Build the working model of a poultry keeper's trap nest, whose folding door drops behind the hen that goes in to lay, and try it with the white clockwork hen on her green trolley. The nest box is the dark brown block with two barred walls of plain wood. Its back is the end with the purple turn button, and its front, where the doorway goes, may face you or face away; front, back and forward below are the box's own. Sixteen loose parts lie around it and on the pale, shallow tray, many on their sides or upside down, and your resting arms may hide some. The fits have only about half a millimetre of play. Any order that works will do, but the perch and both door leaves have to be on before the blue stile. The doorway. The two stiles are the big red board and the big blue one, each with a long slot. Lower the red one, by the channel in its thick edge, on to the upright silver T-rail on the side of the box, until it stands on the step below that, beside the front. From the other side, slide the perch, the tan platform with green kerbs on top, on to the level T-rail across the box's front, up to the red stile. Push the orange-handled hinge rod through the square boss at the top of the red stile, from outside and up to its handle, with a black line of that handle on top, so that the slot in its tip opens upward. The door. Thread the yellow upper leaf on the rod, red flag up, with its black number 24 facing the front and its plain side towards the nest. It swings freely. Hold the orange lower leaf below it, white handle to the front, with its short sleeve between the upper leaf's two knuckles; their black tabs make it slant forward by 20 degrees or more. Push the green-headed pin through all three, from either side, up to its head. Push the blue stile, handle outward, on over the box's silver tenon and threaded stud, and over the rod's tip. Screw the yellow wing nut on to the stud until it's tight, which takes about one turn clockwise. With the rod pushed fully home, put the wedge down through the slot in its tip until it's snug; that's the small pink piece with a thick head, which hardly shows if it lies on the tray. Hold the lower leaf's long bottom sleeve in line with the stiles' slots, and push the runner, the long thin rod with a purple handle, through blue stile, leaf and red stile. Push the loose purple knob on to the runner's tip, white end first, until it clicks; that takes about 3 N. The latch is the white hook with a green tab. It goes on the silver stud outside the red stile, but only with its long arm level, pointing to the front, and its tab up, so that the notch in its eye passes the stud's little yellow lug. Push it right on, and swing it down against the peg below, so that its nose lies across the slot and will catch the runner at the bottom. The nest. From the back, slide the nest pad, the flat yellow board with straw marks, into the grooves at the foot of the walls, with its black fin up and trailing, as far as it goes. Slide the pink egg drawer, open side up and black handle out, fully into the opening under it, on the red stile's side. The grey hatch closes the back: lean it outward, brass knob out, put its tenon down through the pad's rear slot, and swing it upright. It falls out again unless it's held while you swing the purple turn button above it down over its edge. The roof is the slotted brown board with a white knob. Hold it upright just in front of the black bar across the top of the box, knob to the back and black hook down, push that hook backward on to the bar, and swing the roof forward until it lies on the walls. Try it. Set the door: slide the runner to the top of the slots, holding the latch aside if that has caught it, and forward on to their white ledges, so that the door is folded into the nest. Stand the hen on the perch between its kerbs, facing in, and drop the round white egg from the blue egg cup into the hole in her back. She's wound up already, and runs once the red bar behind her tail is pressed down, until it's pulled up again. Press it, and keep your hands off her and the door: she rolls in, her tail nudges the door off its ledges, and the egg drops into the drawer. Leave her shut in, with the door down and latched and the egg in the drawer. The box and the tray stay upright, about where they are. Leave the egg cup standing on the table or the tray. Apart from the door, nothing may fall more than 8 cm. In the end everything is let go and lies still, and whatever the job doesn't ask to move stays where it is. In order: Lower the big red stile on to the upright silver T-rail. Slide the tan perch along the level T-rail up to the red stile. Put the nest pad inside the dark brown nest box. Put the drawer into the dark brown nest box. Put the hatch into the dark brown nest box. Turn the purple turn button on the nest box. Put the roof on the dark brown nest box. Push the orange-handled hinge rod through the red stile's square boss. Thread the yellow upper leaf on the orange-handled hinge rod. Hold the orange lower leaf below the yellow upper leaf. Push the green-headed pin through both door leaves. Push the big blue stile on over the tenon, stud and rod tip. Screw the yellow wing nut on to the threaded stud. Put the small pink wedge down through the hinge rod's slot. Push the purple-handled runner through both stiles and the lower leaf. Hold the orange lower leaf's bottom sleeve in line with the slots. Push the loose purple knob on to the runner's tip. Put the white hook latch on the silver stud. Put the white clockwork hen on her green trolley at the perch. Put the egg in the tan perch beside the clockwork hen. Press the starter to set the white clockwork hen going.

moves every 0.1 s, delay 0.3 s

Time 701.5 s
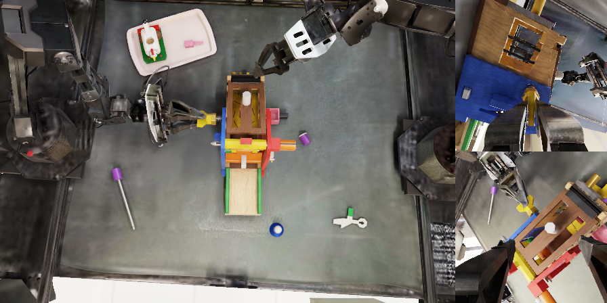C576 R516655329436577496562554557062 L487688317600494495503591459007

L499501501516500500494
L499501501521500499494
L499500501522500499494
L499499501522500499494
L499500500523500500494
